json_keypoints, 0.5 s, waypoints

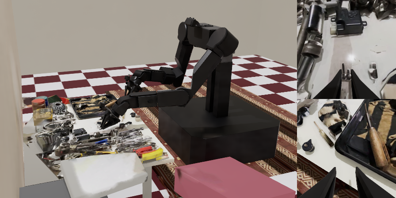R 422 -189 79, 61 36 -70, 50 -86 0, 34. L 645 83 30, 71 1 -71, 2 -100 0, 15. Camera 994 1746 803, -32 -88 -34, -94 34 0
{"right": {"points": [348.1, -232.4, 163.6, 408.0, -166.0, 79.3, 435.1, -212.3, 79.1]}, "left": {"points": [560.1, 81.6, 114.4, 645.5, 65.3, 29.7, 644.7, 100.8, 29.6]}}

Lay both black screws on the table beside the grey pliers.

{"right": {"points": [348.1, -232.5, 163.5, 407.9, -165.9, 79.2, 435.2, -212.5, 79.0]}, "left": {"points": [520.2, 134.6, 158.5, 597.2, 91.6, 75.7, 607.2, 120.1, 75.7]}}
